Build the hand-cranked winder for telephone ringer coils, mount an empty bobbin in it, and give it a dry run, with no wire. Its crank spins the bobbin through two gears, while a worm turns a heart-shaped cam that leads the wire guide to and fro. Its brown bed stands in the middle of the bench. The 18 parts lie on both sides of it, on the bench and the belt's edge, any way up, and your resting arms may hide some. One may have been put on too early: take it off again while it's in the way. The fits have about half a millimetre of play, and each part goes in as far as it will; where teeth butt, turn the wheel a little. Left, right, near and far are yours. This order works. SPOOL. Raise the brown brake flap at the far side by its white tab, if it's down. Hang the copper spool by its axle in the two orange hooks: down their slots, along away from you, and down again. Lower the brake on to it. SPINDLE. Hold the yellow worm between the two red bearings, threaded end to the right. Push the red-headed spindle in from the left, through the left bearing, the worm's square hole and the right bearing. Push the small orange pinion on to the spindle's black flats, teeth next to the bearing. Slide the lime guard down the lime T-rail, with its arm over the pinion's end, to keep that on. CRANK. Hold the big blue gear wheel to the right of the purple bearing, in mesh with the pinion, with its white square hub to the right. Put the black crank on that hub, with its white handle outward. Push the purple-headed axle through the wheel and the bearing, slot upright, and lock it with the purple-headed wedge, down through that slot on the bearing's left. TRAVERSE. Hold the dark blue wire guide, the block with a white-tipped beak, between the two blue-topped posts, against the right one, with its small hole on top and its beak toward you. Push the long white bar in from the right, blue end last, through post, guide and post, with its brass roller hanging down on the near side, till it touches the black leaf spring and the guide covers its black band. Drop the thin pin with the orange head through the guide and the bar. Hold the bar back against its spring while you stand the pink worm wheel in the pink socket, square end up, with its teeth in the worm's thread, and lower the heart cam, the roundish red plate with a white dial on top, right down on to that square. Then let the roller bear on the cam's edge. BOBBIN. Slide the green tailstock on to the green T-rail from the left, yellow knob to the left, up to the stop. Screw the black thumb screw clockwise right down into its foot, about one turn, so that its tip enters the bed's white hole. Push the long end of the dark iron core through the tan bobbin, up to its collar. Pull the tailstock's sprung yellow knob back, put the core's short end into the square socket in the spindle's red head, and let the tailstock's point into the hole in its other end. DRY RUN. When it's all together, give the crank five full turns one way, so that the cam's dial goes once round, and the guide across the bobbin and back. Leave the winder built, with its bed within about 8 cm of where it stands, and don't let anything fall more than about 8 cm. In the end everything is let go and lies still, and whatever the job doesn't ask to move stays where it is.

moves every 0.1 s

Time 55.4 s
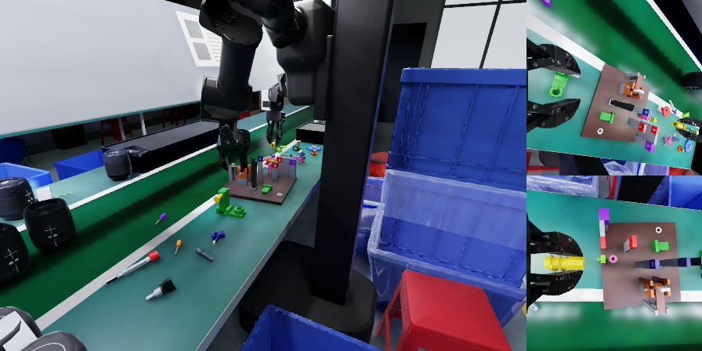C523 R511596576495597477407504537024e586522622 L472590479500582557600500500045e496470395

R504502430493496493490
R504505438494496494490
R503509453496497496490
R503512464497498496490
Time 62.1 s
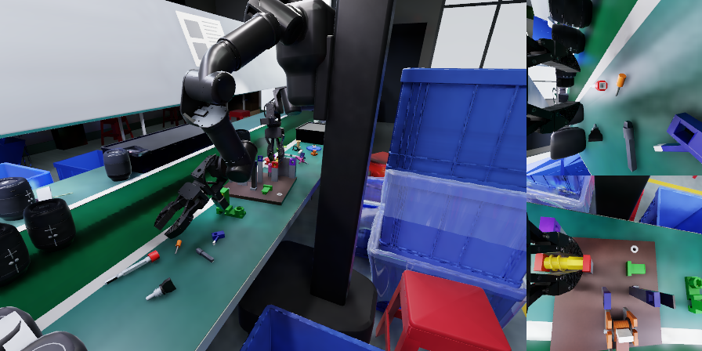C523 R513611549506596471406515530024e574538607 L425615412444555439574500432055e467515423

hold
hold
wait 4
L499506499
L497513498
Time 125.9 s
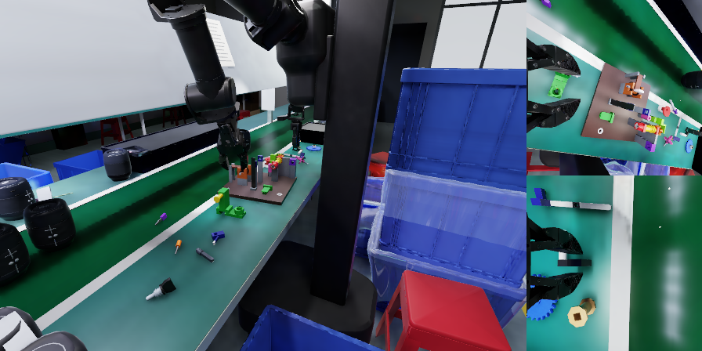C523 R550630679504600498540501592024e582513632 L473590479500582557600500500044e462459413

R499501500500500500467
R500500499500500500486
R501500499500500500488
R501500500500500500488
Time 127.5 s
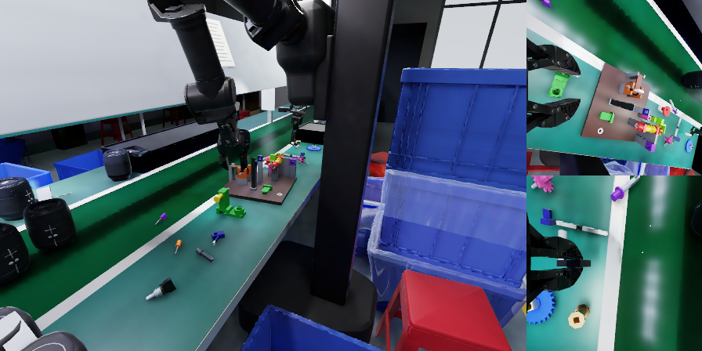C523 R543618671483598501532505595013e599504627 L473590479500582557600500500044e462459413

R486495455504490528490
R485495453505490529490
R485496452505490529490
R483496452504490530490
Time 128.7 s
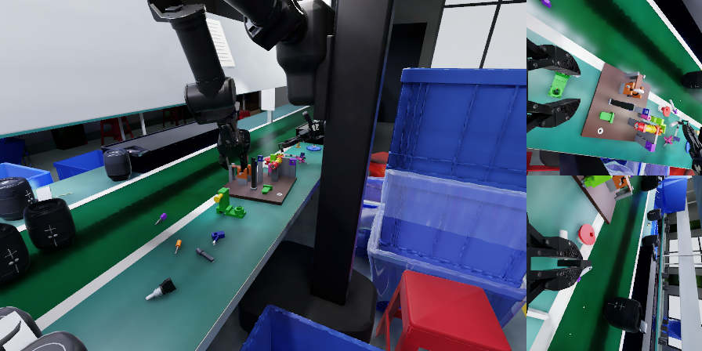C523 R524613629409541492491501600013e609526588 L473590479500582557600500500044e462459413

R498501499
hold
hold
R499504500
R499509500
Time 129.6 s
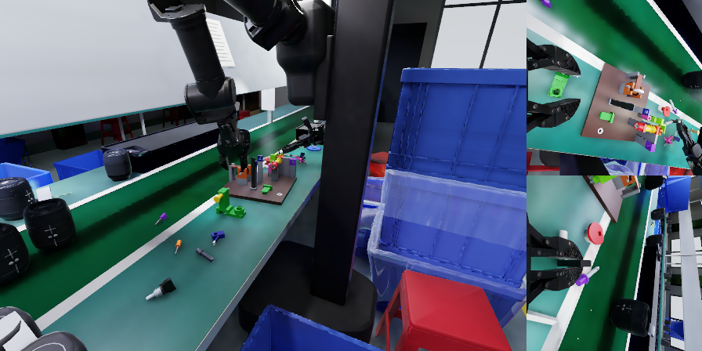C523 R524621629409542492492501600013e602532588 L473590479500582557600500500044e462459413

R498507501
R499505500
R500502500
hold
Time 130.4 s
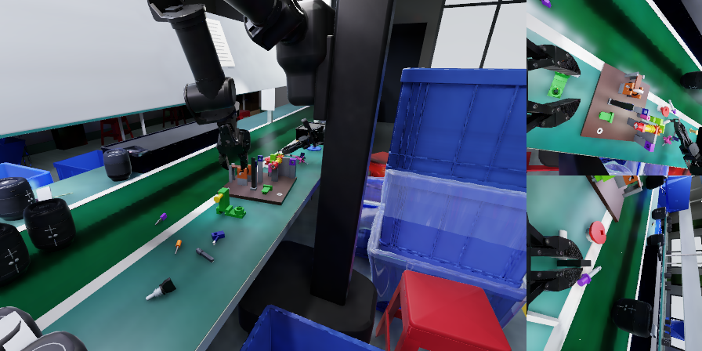C523 R524623629409542492492501600020e600533589 L472590479500582557600500500044e462459413

R499500500500500500517 L489501476
R500500500500500500507 L484501466
L478502453
L475502446
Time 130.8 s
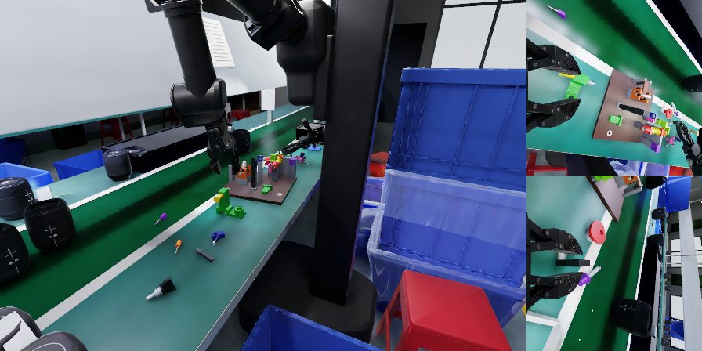C523 R524622629409542492492501600032e600533589 L466590465501581558600499500044e462457413

L475502446
L478502451e510504491
L482502462e510506490
L484501469
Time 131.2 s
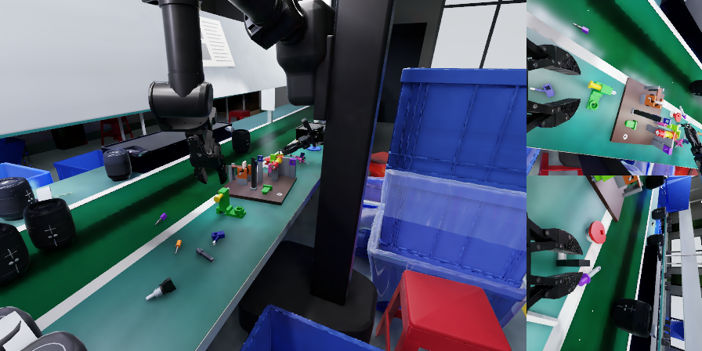C523 R524623629409542492492501600032e600533589 L458590448501582557600499499044e465458411

L489500480
L494501486
L497500494
L499500497
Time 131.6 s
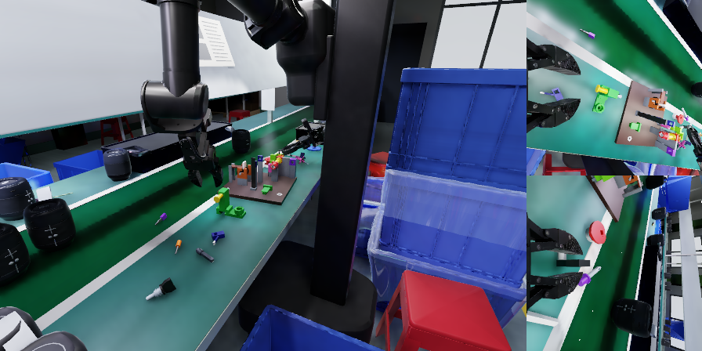C523 R524623629409542492492501600032e600533589 L456590443500582557600500500044e465459410

hold
hold
R506498501500500500521
R513495501500500500521
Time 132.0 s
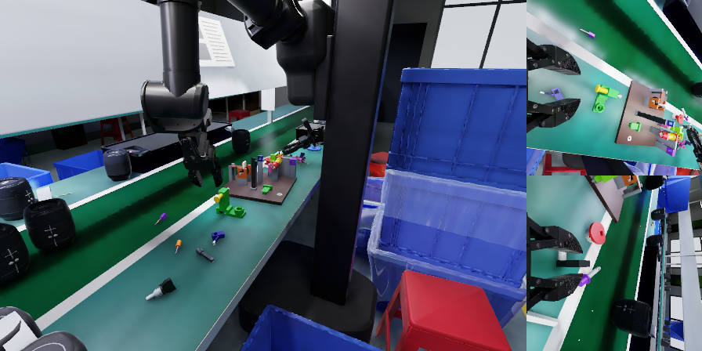C523 R525622629409541492491501600042e600533589 L456590443500582557600500500044e465459410

R523491503500500499516
R529487503500500499506
R523489503
R516494501
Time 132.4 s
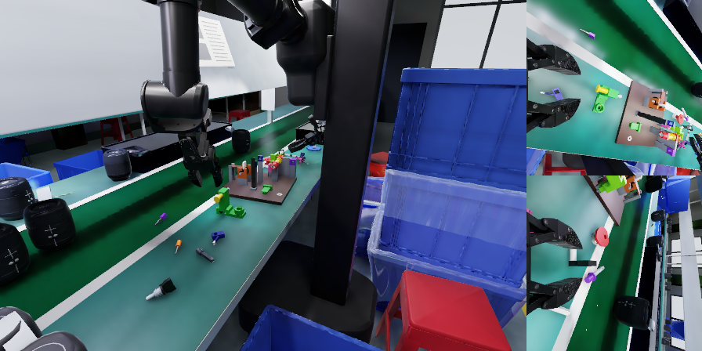C523 R534618630410542492491501600052e605529588 L456590443500582557600500500044e465459410

R507497501
R503499501
hold
hold
R501500502e501499500
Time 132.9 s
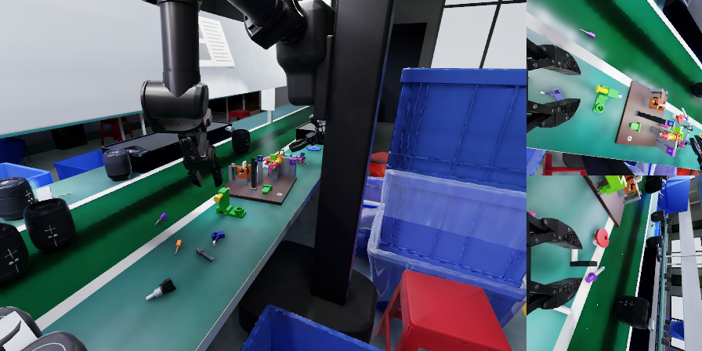C523 R535618630410542492491501600052e606529589 L456590443500582557600500500044e465459410

R505504504500499496500e502497502
R509510507499498492500e504495506
R514514513498497489500e504493510
R520517516497496485500e504491514
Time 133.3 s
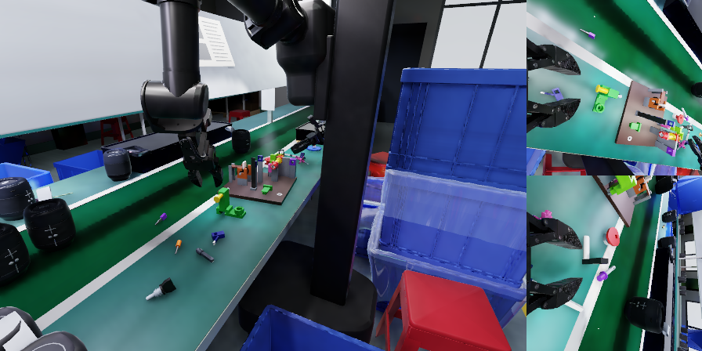C523 R540623633416553487488505599052e607527591 L456590443500582557600500500044e465459410

R526518521498496482500e506489515
R532516527499496480500e506487517
R537514532499497477500e505486519
R541509538500498476500e505485520
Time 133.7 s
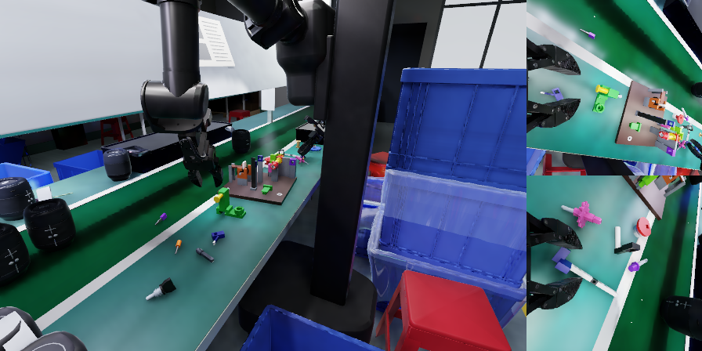C523 R554630644438576482486512598052e609521598 L456590443500582557600500500044e465459410

R545503542501499476500e503485520
R547497546503501476500e503484520
R545489550504502476500e502484519
R543483550505503477500e501484519
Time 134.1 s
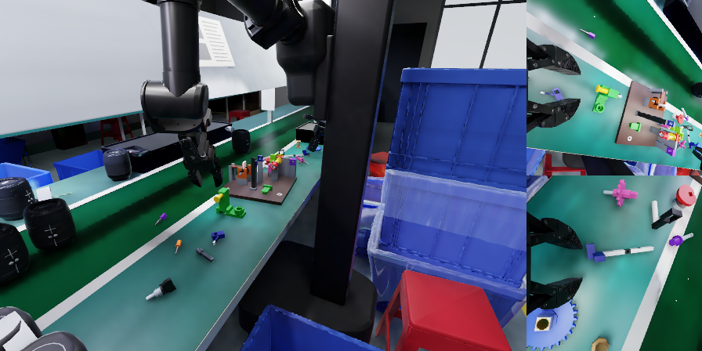C523 R574629663469594486492512599052e610515606 L456590443500582557600500500044e465459410

R538478550507504480500e501485517
R534475544507504482500e500486515
R528474539506504485500e500488513
R521476533505504489500e499490511
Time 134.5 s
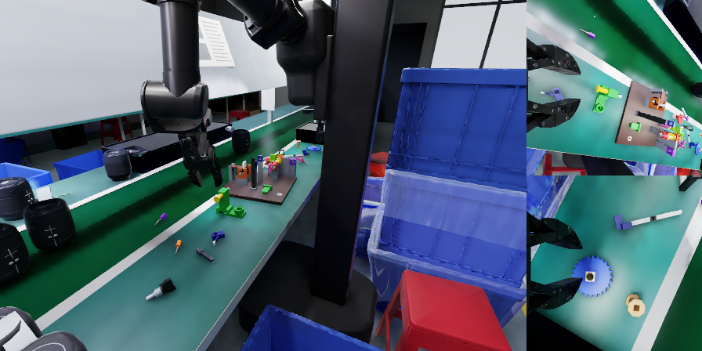C523 R587619680492600496500504600052e610510612 L456590443500582557600500500044e465459410

R516481524505504492500e499493508
R510489514503502495500e500496504
R504496505e500498502
hold
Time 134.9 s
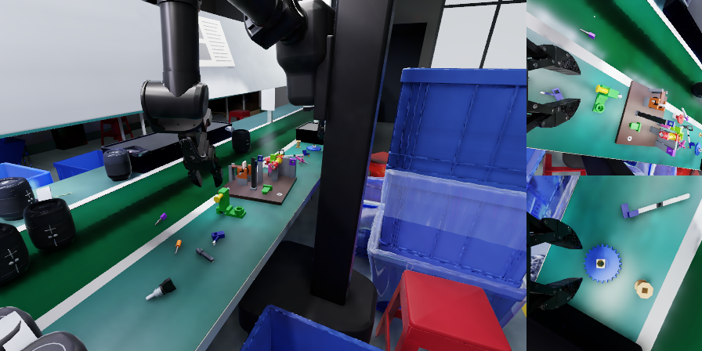C523 R590615686498600500503500600052e609508614 L456590443500582557600500500044e465459410

hold
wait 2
R495504500
R490509501
R480520501
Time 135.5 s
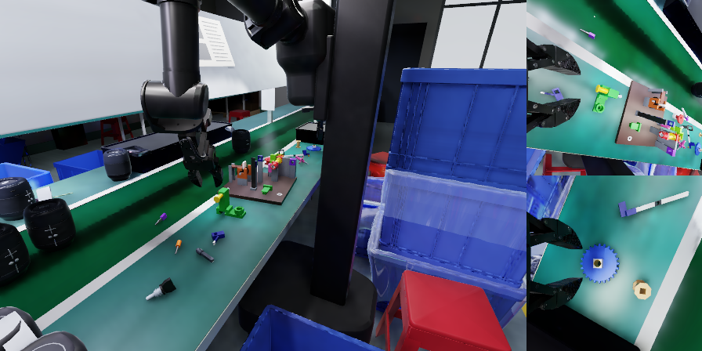C523 R588618686498600500503500600052e607510615 L456590443500582557600500500044e465459410

R474528501500500499500
R480530500
R488528501
R496521500
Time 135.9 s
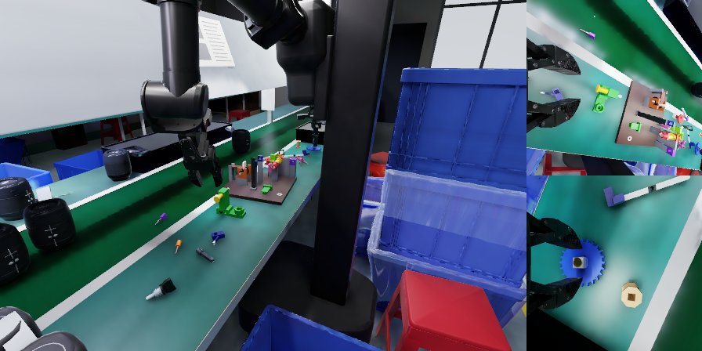C523 R582629686499600500503500600052e600516618 L456590443500582557600500500044e465459410

R497515499
R499508499
R499503499
hold
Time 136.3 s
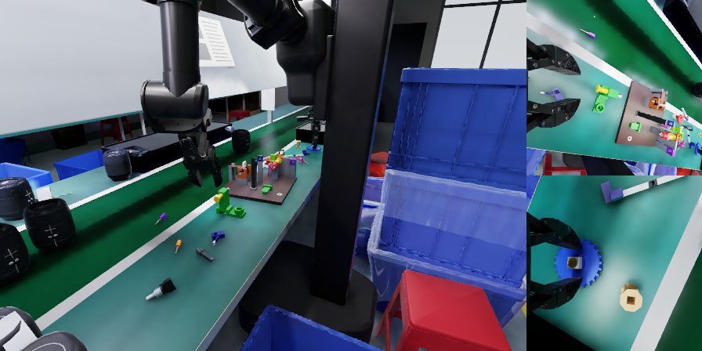C523 R581631686499600500503500600052e598517618 L456590443500582557600500500044e465459410

hold
R500501499500500500460
R500501499500500500460
R500500500500500500460
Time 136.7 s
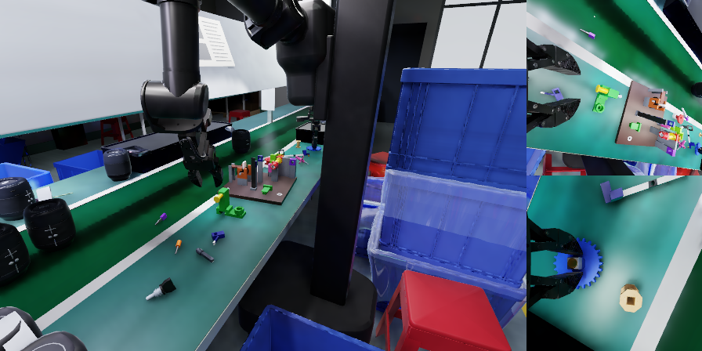C523 R581632686499600500503500600032e598518618 L456590443500582557600500500044e465459410

R500500500500500500469
R500500500500500500469
R500500500500500500469
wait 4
R500500500500500500522
R500500500500500500522
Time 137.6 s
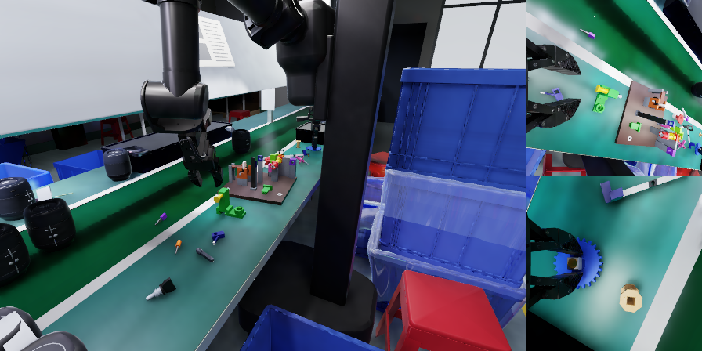C523 R581632686499600500503500600038e598518618 L456590443500582557600500500044e465459410

R500500500500500500519
R500500500500500500508
hold
hold
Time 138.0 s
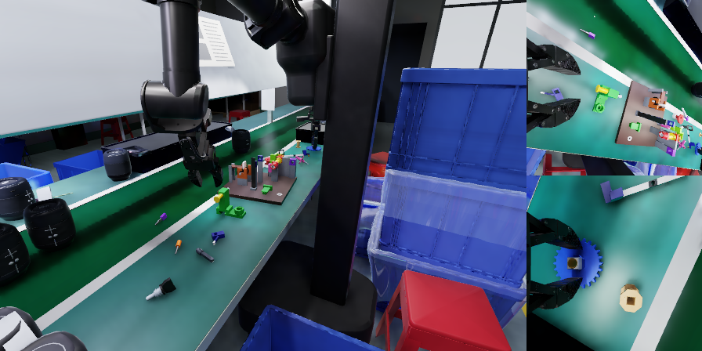C523 R581632686499600500503500600052e598517618 L456590443500582557600500500044e465459410

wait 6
R500494500
R500487500
R506477500
R511469501
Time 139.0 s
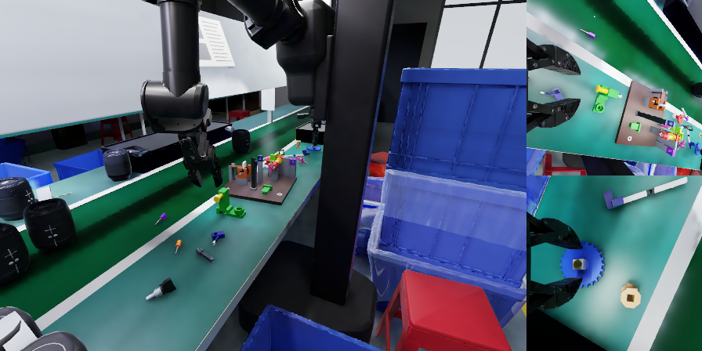C523 R582625685499600499503501600052e602514617 L456590443500582557600500500044e465459410

R519469501
R523473500
R520481500500500500500
R513488499
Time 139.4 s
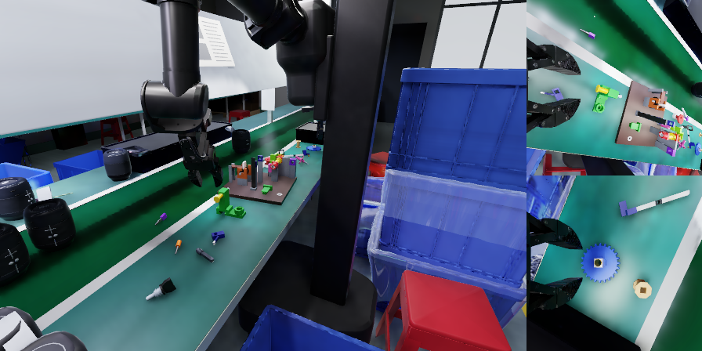C523 R589616686499600500503500600052e608509615 L456590443500582557600500500044e465459410

R506495499
R502498499
hold
hold
R495505499
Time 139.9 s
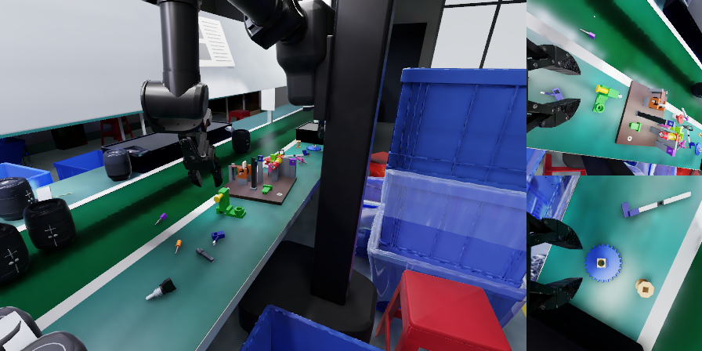C523 R590615686499600500503500600052e609508615 L456590443500582557600500500044e465459410

R490510499
R481520500
R474527502
R480530501
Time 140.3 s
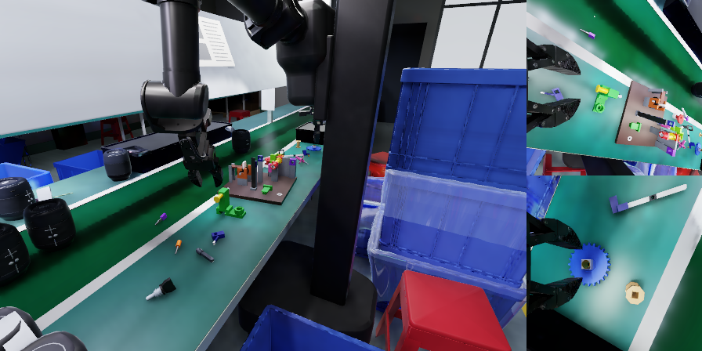C523 R583624685499600499503501600052e603513617 L456590443500582557600500500044e465459410

R490528502500501499500
R497521501
R497514500
R499506500
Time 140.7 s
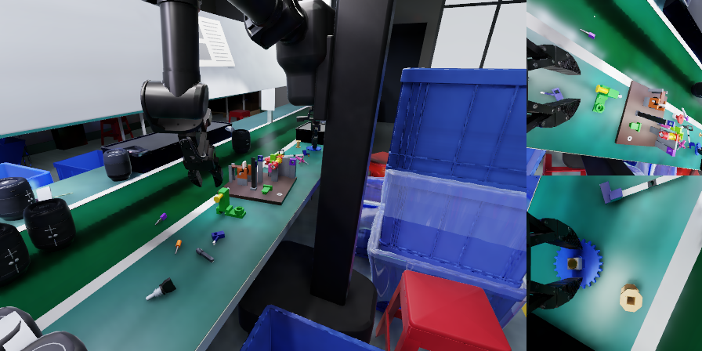C523 R581632686499600499504501600052e598517618 L456590443500582557600500500044e465459410

R500502500
hold
hold
R501500501500499500460
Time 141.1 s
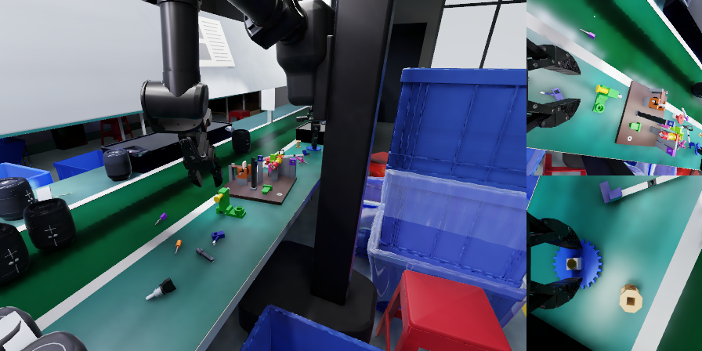C523 R581632686499600499504501600047e597518618 L456590443500582557600500500044e465459410

R501500501500499500460
R501500501500500500460
R500500501500500500469
R500500501500500500469
